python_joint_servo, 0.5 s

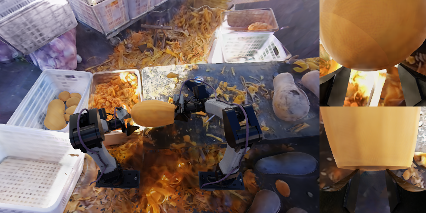R joints 15 104 58 -15 -53 -57, 333 -39 66, 7 84 -54, 100 -8 1, 44. L joints 20 103 30 14 74 57, 305 195 35, 46 -86 -23, -88 -48 1, 80. Camera -132 29 909, 52 2 -85, 2 -100 -2
right.servo_j([0.266, 1.817, 1.010, -0.266, -0.919, -0.990])
right.gripper.move(0.044)
left.servo_j([0.353, 1.795, 0.519, 0.246, 1.298, 0.999])
left.gripper.move(0.080)

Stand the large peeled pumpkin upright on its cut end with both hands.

right.servo_j([0.312, 1.844, 1.042, -0.254, -0.928, -0.980])
left.servo_j([0.376, 1.807, 0.572, 0.129, 1.352, 1.119])
left.gripper.move(0.087)
